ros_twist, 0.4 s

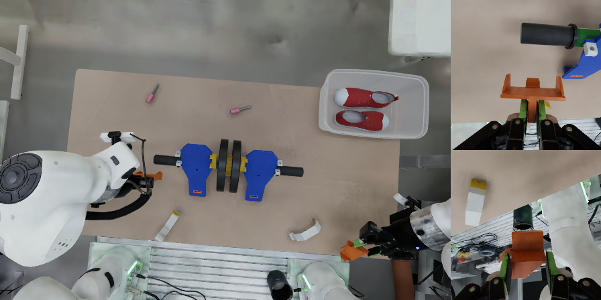R 232 -406 159, -54 31 -78, -49 -87 0, 42. L 370 232 180, -10 -19 -98, 6 -98 18, 9. Camera 448 11 819, 5 0 -100, 8 -100 0

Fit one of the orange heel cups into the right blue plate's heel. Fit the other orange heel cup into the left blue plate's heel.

right_twist: {linear: {x: 0.000, y: 0.000, z: 0.000}, angular: {x: 0.00, y: 0.00, z: 0.00}}
right_gripper: {position: 0.001}
left_twist: {linear: {x: -0.119, y: -0.291, z: -0.167}, angular: {x: 0.38, y: 0.01, z: -0.18}}
left_gripper: {position: 0.000}
